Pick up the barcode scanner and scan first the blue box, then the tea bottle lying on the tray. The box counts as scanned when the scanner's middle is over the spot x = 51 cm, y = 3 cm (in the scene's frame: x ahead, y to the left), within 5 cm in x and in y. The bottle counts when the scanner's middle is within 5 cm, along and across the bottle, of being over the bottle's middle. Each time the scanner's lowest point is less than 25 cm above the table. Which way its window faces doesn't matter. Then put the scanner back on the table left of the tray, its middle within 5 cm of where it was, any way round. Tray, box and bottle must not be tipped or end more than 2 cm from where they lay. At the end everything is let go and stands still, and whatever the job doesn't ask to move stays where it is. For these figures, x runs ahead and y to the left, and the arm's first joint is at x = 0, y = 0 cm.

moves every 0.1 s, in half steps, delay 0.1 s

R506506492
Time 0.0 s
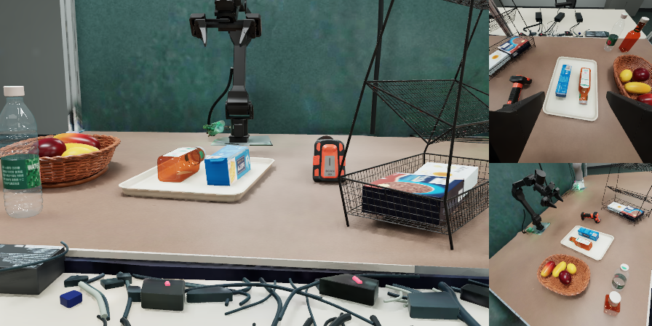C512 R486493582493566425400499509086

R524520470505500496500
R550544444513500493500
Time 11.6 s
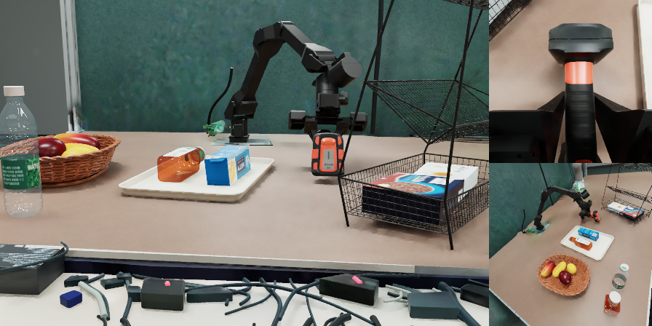C512 R550557548494584446400498509029

R500506500
R500508500
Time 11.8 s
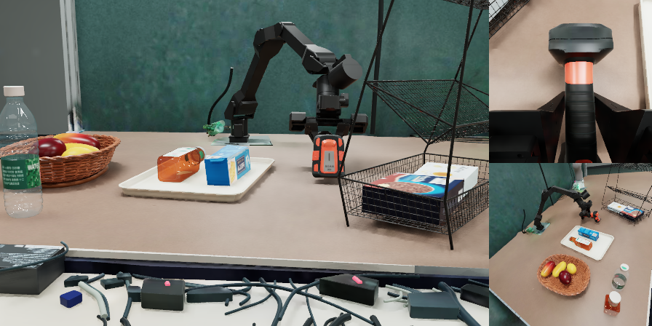C512 R550558548494584446400498509029

R501508502
R500510500
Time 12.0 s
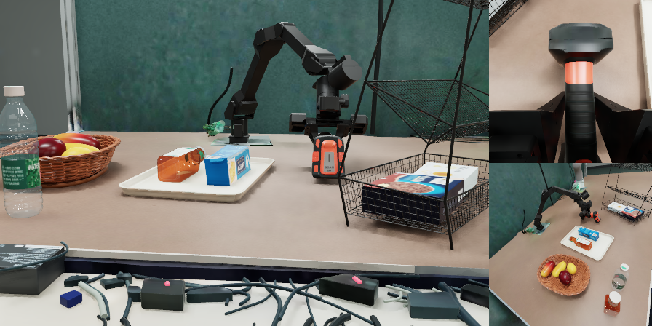C512 R550558548494584446400498509029

R500510500
R500508500
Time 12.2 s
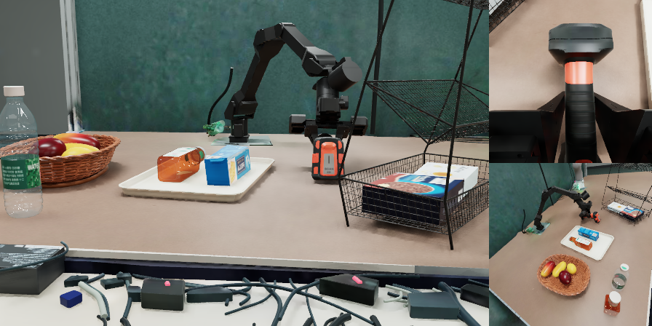C512 R550559548494584446400498509029

R500506500500500500540
R500506500500500500540
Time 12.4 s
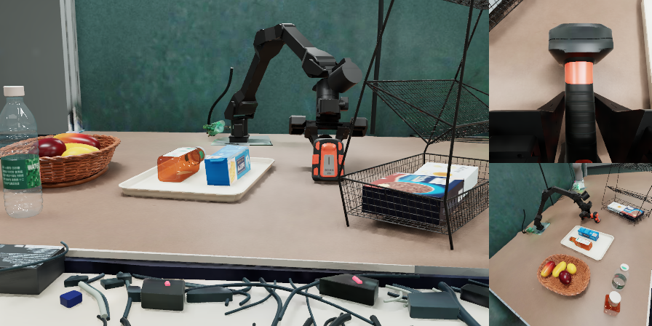C512 R550560548494584446400498509031

R500504500500500500540
R499502503500500500534
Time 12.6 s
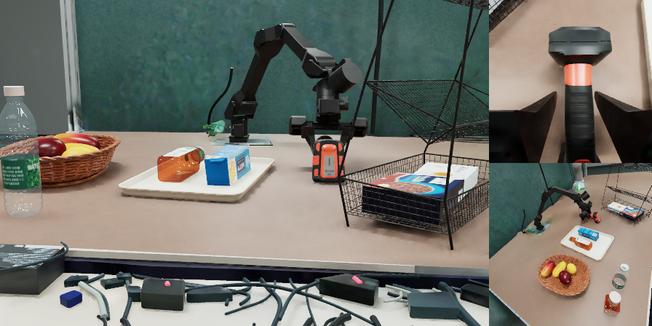C512 R550560548494583445400498509072

R501502502502498499514
R501502502502498499507
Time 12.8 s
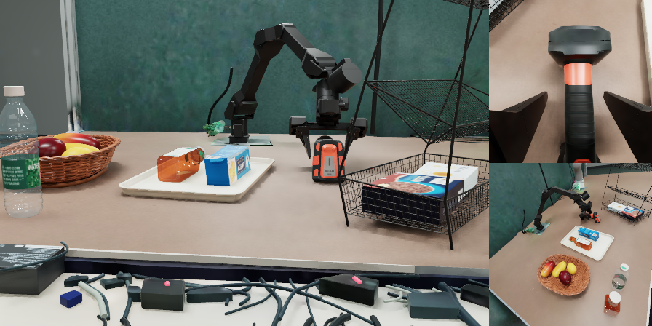C512 R550560548494583445400498509088

hold
hold
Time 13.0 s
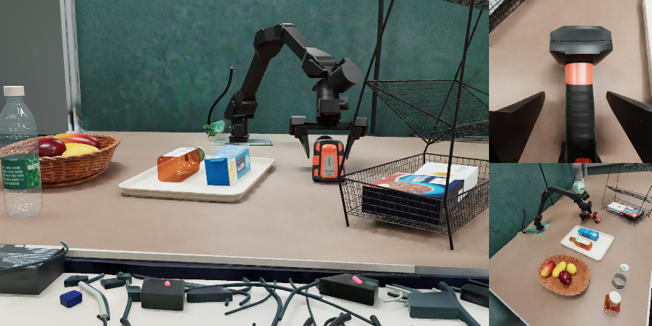C512 R550560548494584445400499508085

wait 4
R502486506
R505446520
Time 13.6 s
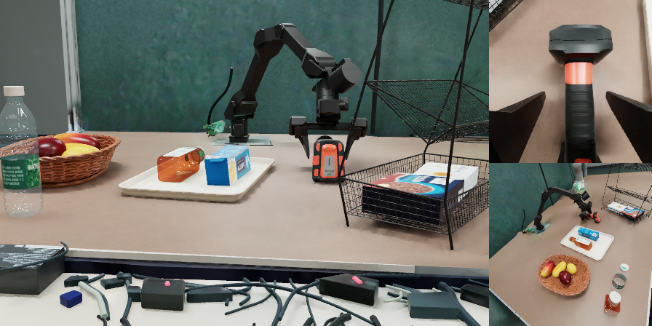C512 R550560549494584446400498508085

R507404538
R505380551
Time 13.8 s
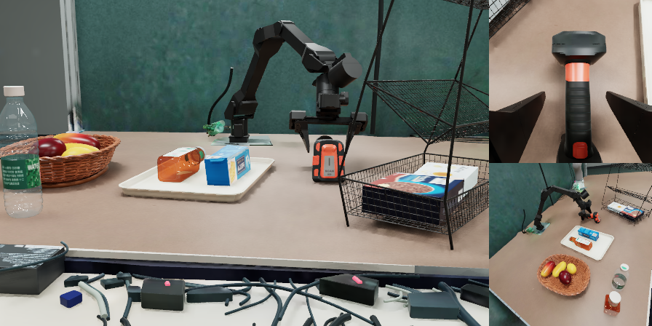C512 R551551552494584446400498508085

R502390554
R499424540
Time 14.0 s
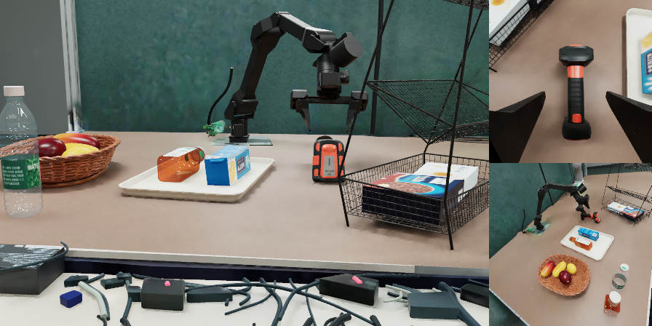C512 R551539557494584445400498508085

R500468517
R499494503
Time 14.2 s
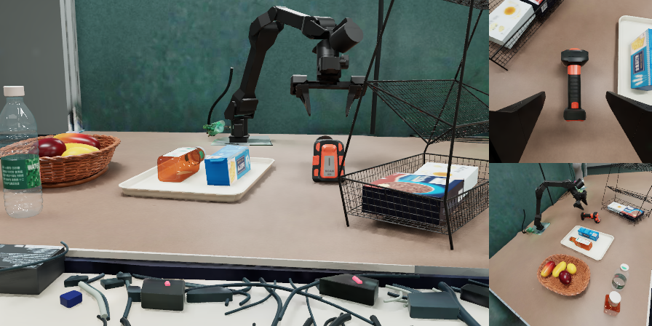C512 R551535559494584445400498508085

hold
hold
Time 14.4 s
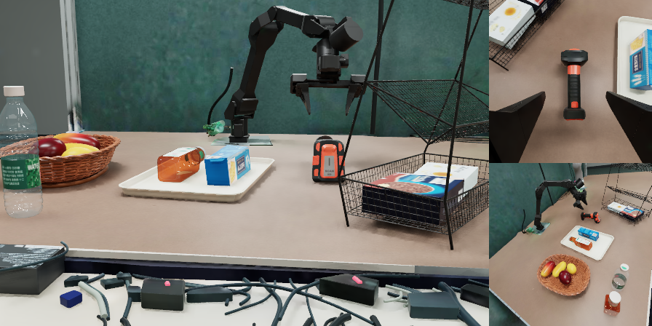C512 R551535559494584445400499508085

hold
hold
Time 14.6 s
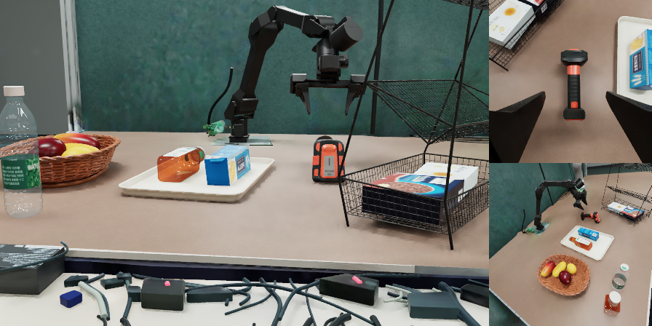C512 R551535559494584445400499508085

hold
hold
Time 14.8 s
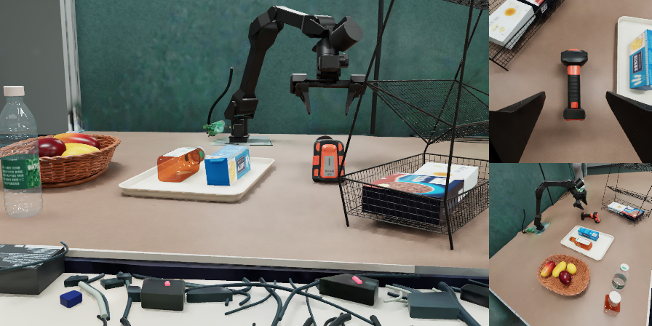C512 R551534559494583445400499508085

hold
hold
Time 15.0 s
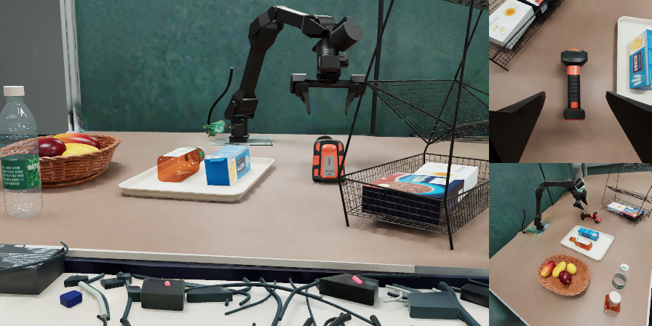C512 R551534559494583445400499508085

hold
hold
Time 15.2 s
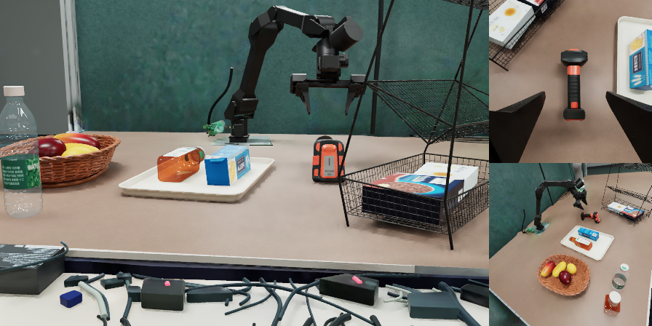C512 R551534559494583445400499508085

hold
hold
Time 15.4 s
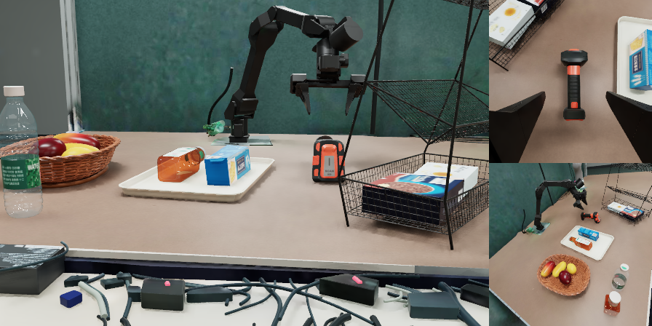C512 R551534559494583445400499508085

done
